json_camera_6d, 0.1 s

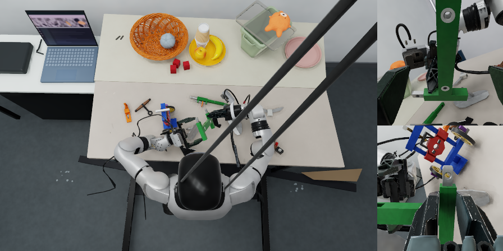R 90 -43 989, -93 14 33, 28 -27 92, 16. L 42 12 933, 91 -35 -20, 39 91 15, 80. Camera 1046, 1 -31 -95
{"right": {"position": [0.090, -0.043, 0.989], "rotation": [-0.216, -0.954, -0.208, 0.282, -0.265, 0.922], "gripper": 0.016}, "left": {"position": [0.042, 0.012, 0.933], "rotation": [-0.124, 0.217, -0.968, 0.385, 0.910, 0.154], "gripper": 0.080}}

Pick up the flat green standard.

{"right": {"position": [0.090, -0.044, 0.989], "rotation": [-0.216, -0.954, -0.206, 0.284, -0.264, 0.922], "gripper": 0.000}, "left": {"position": [0.042, 0.012, 0.933], "rotation": [-0.126, 0.216, -0.968, 0.383, 0.911, 0.154], "gripper": 0.077}}
